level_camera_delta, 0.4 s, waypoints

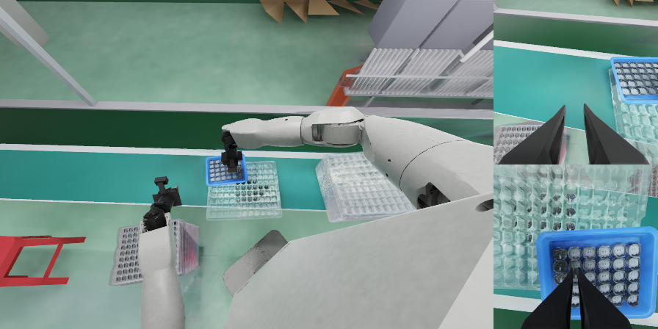R -74 818 383, 3 94 -34, -100 0 -10, 8. L -337 757 253, -10 65 76, 99 0 13, 28. Base. Head -38 63. Camera 900, -1 90 45, 100 1 0

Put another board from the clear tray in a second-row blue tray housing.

R501509494500501500492 L499500500500499499502 B500500500
